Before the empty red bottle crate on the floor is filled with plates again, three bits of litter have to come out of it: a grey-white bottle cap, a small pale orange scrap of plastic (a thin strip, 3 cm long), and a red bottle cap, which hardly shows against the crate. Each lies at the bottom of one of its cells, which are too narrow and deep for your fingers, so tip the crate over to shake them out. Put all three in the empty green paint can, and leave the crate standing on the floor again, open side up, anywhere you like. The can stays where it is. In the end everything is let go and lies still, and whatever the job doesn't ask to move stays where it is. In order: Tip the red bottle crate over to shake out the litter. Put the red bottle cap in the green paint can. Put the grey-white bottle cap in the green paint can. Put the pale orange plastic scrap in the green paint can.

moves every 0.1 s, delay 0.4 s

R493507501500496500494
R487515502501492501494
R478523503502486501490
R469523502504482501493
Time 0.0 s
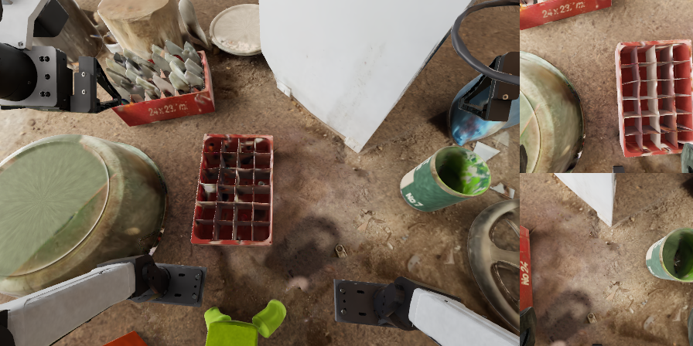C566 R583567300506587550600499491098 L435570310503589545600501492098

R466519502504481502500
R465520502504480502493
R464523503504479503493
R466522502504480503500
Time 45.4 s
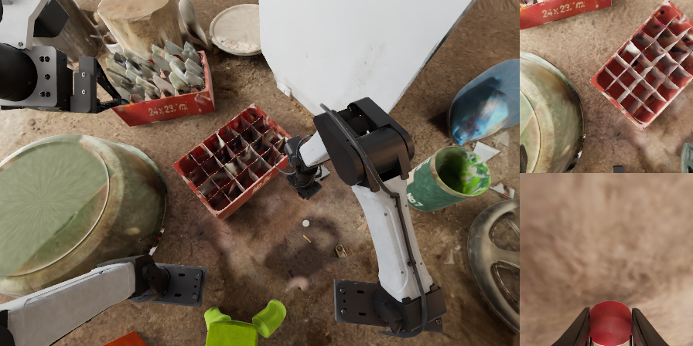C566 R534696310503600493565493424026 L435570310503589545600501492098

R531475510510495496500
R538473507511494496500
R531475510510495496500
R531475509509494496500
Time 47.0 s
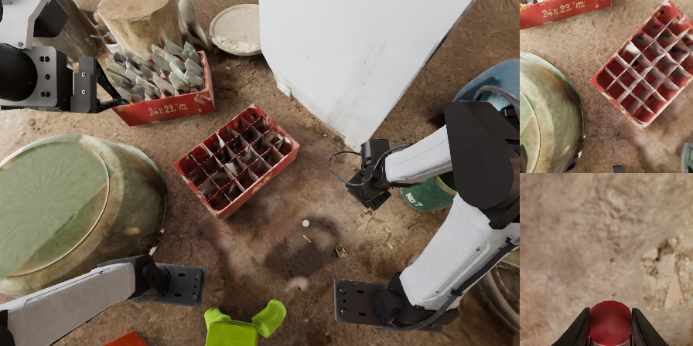C566 R577676301516598511567497426026 L435570310503589545600501492098

R554446494508489491500
R552446494509489491500
R552445497509488492500
R548446502510488492500
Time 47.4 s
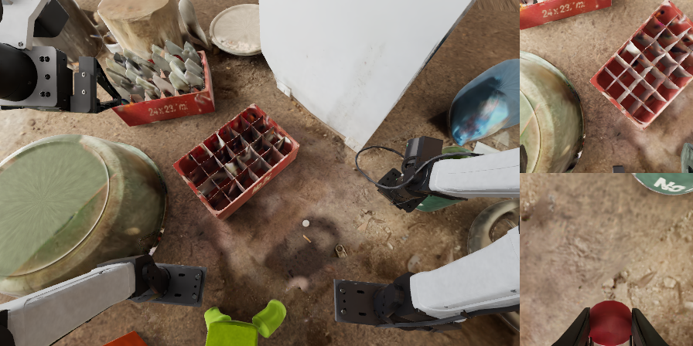C566 R598660298524595520567499425026 L435570310503589545600501492098

R545446508511488492500
R529458512510489493500
R516469514508491494500
R506477514507493496500
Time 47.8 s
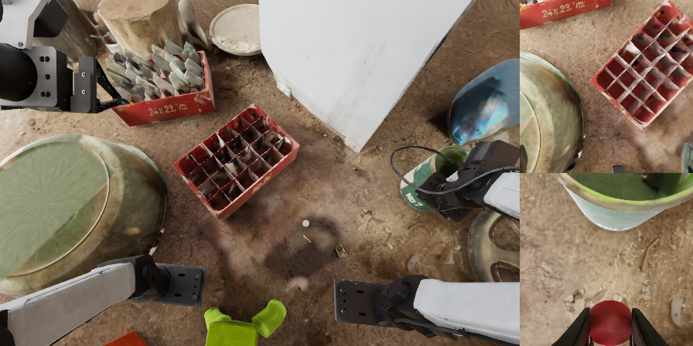C566 R612650291528594522568497427026 L435570310503589545600501492098

R505478514507495496500
R506478514507496496500
R506478514507496496500
R506481512506497497500
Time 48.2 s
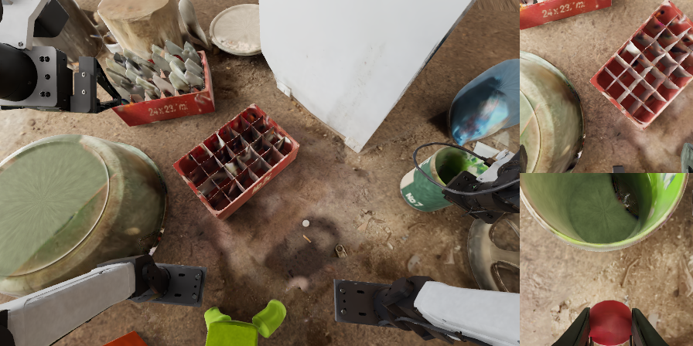C566 R620643290529592526572497430026 L435570310503589545600501492098

R503489507504498498500
R501496502
hold
hold
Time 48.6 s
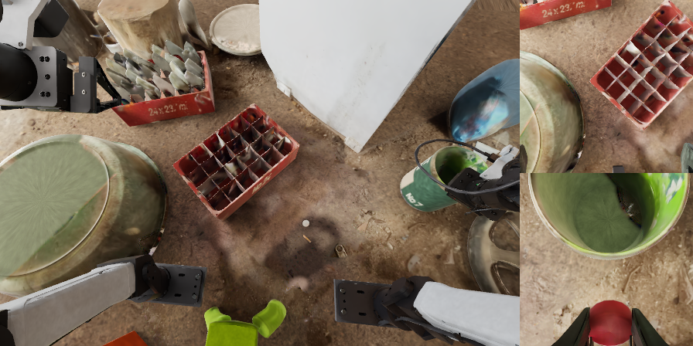C566 R621639293531590532574498433026 L435570310503589545600501492098

hold
R509504509501501499500
R517508518502500498500
R525513527503500497500
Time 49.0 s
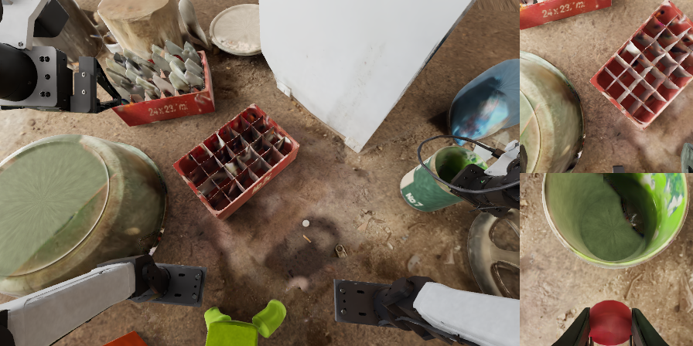C566 R622638294531589533575499434026 L435570310503589545600501492098

R526519528502500498500
R524520527502501498500
R525521527502501498500
R525523528502501498500
R524524526501501499500
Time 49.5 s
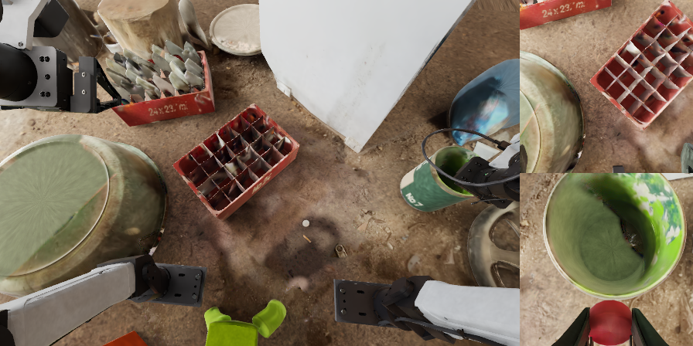C566 R628639300534586537575499434026 L435570310503589545600501492098

R521531523500501500500
R520536522500501500500
R518539519500501500500
R513544514
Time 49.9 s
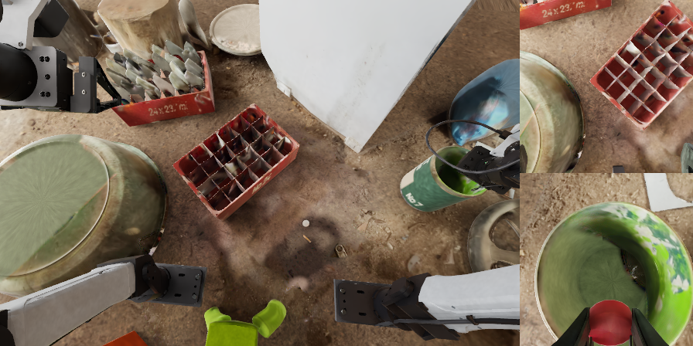C566 R637643310538583541575499434026 L435570310503589545600501492098

R511548511
R509549509498501502500
R505551506497501502500
R503551503498501502500
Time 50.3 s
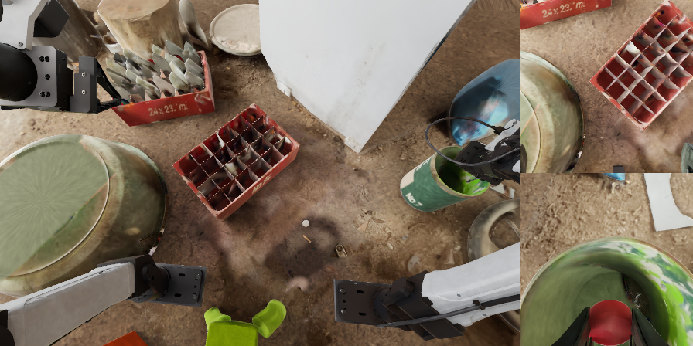C566 R644652319540581544575499434026 L435570310503589545600501492098

R501546500
R498541498497501502500
R498531497498501502500
R499524498
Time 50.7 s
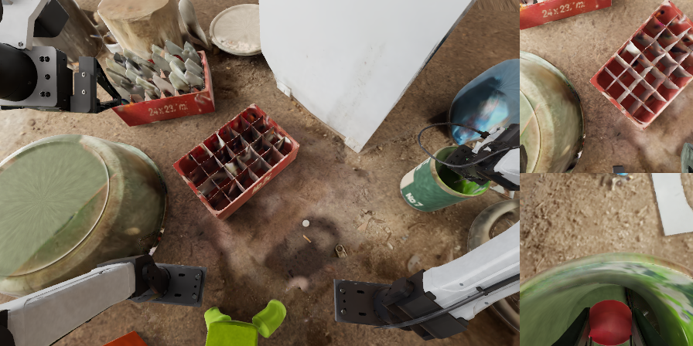C566 R647664323540581544575499434026 L435570310503589545600501492098

R498520498
R498518497
R497517496498501502514
R497516496498501502514
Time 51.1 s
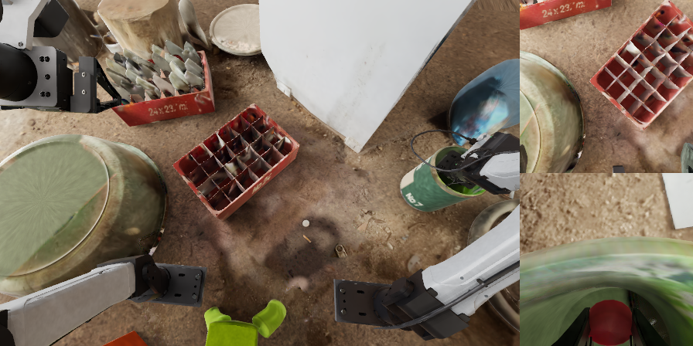C566 R648672323539581543575499434026 L435570310503589545600501492098

R497516496498501502508
R496516496
R496513495
R498507497
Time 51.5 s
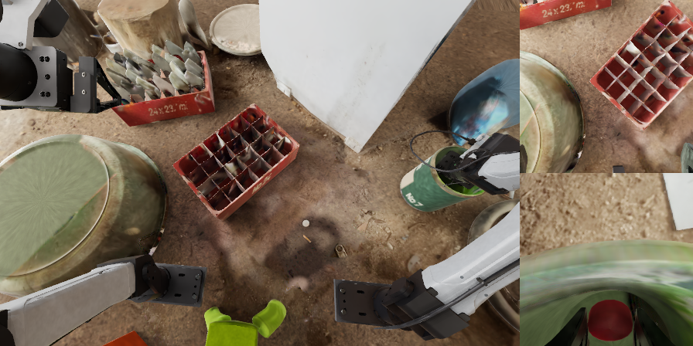C566 R648673324540581544575499434039 L435570310503589545600501492098

R500492499
R499481498
R497461496
R496440495
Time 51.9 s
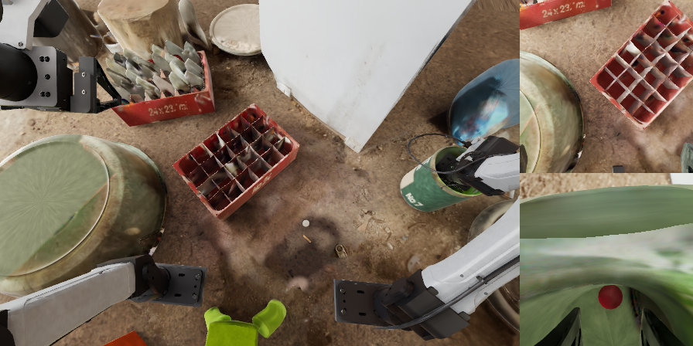C566 R647677323538582542575499434039 L435570310503589545600501492098

R494424493503500497500
R489424488503500497500
R481435479501500499500
R476443473499500501500
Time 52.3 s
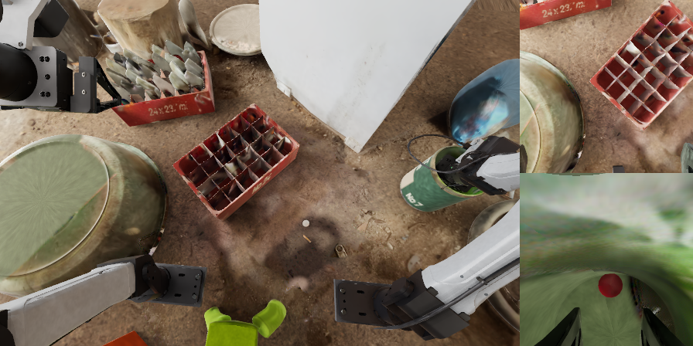C566 R646674321536585539575499434039 L435570310503589545600501492098

R473447469496500503500
R471448468495500504500
R481463479
R490479489
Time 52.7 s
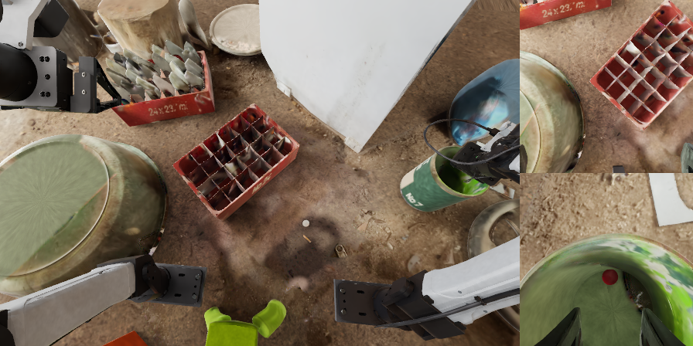C566 R642650316537584540575499434039 L435570310503589545600501492098

R493495492
R493500492
R493500492
R493499492
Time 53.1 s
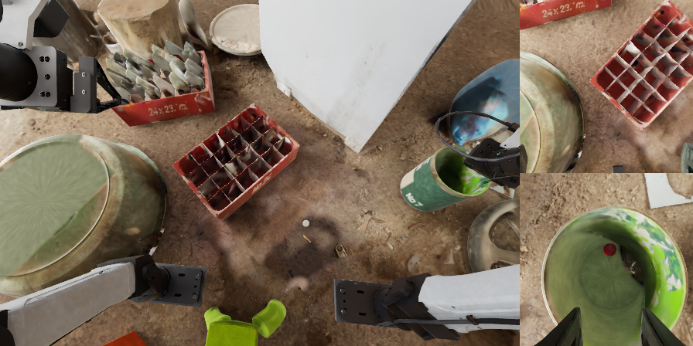C566 R636637310534586537575499434039 L435570310503589545600501492098

R495497494
R498495498
R500496499
hold
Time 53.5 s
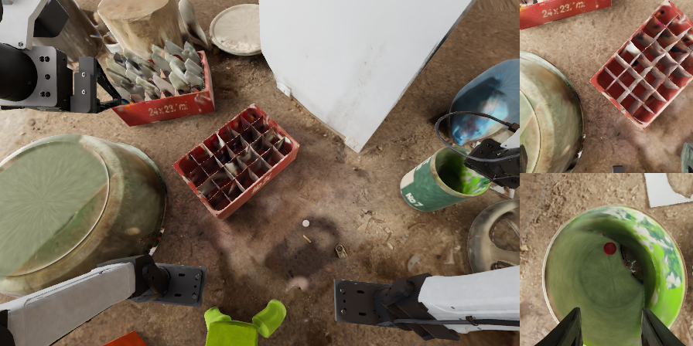C566 R635638309533587537575499434039 L435570310503589545600501492098

hold
hold
hold
hold
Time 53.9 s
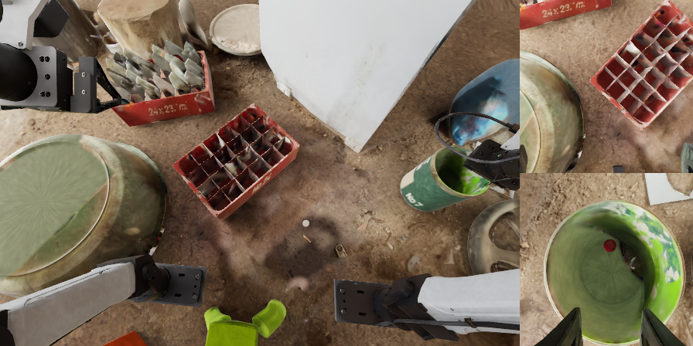C566 R635637308534587537575499434039 L435570310503589545600501492098

R489504497499501501500
R478508495
R468511493498502503500
R463512495498502502500
R463511495498503502500
R474508496499504501500
R475507497499505501506
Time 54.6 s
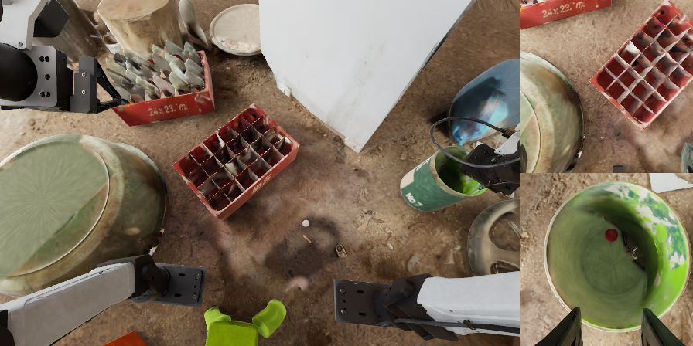C566 R630639306531588535575499434039 L435570310503589545600501492098

R472509495499505501506
R465512494498504501500
R475509496499504501500
R476508497499505500500
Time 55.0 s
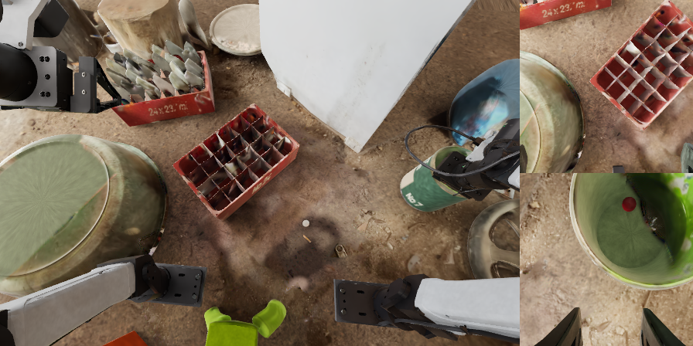C566 R617643303528591531575500433042 L435570310503589545600501492098

R472509496499505500500
R465512494498505501500
R476509496499505501500
R476509496500506501500
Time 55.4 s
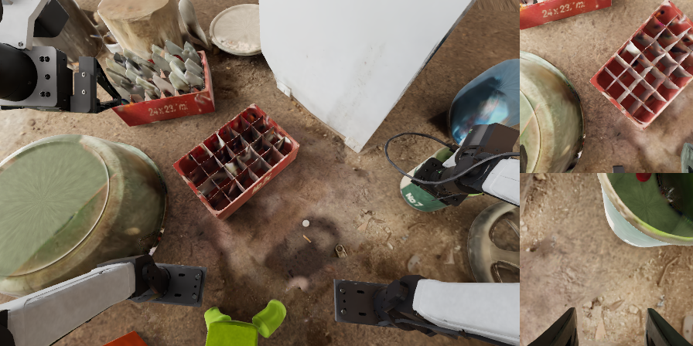C566 R607647300526593528574500433045 L435570310503589545600501492098

R472510494499506501500
R464512493498505501500
R475509496499505501500
R475510495499506501506
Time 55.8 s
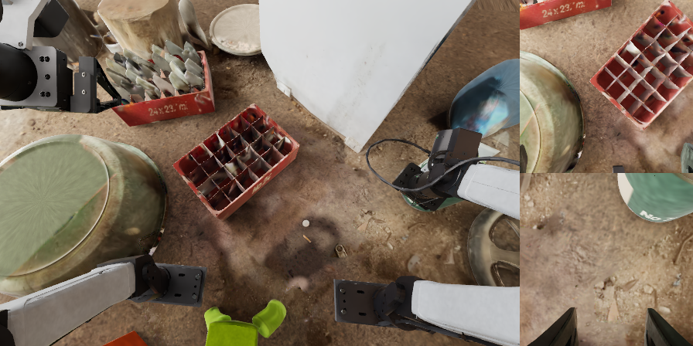C566 R596650298523594525574500432045 L435570310503589545600501492098

R471512492498506501506
R464515490497506501500
R475513492497506501500
R475515490496507501500
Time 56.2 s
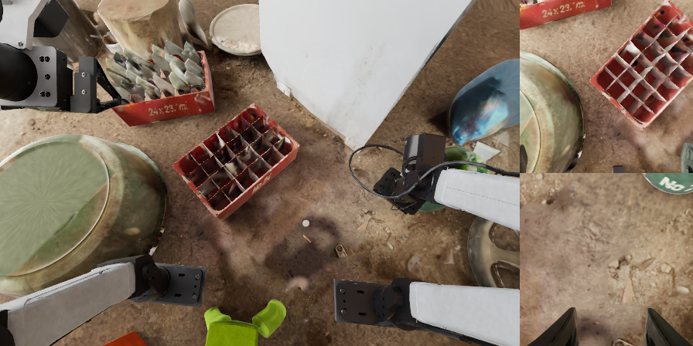C566 R585653296521595523573500432046 L435570310503589545600501492098

R471518487495507501500
R464520485494506501500
R475517487495506501500
R476516488496507501500
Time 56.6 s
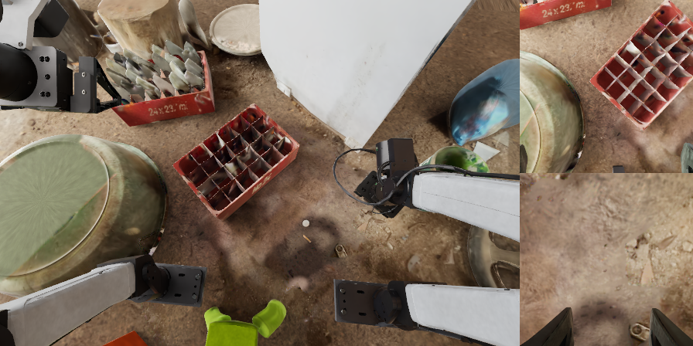C566 R574656294519596522572502430050 L435570310503589545600501492098

R472517487495506501500
R464520486495506501500
R473516490496506501500
R472515494497507501500
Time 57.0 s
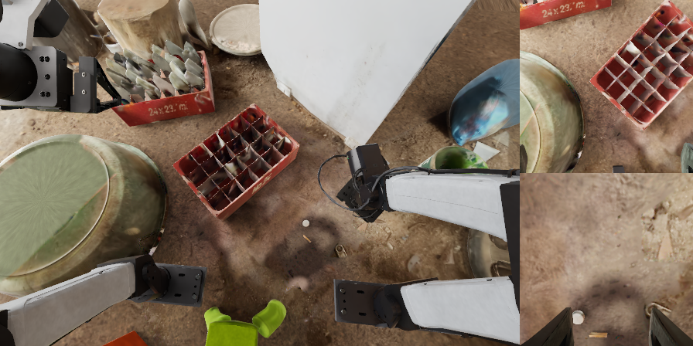C566 R563660291516597518570502429050 L435570310503589545600501492098

R467516497498506502500
R459519496497505503500
R468515499498506503500
R471520501499506504500
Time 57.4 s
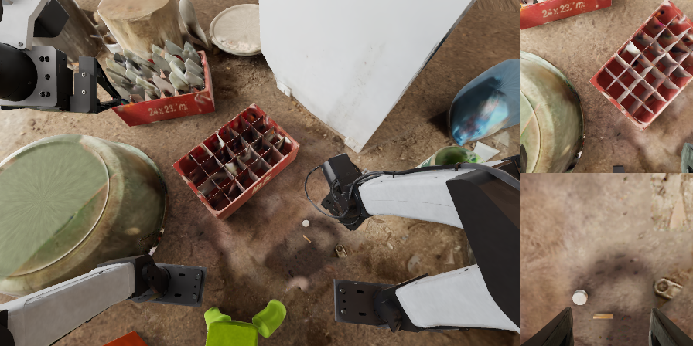C566 R554664286516598513570498428050 L435570310503589545600501492098

R473525502500505504500
R473529499499504503500
R477526498498503502500
R482518500499503502500
